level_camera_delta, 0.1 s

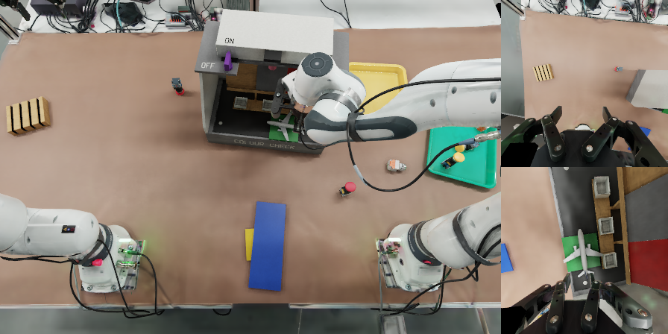R 159 865 487, 4 99 12, 24 -13 96, 42. L -542 547 624, -5 100 -4, 99 6 15, 85. Camera 1042, -1 94 35, 100 1 0

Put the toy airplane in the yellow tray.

R498507509502499500501
